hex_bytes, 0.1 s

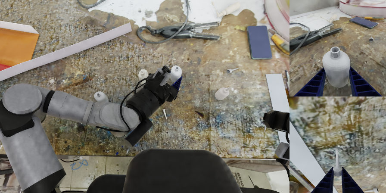R 381 670 99, 1 99 17, -96 -4 26, 16. L 71 651 269, 63 32 71, 74 0 -67, 43. Camera 725, -7 96 27, 100 7 0

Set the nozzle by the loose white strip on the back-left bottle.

7FB8577CA7BE832846FFF87F7A67C683C7FF7EEFFF
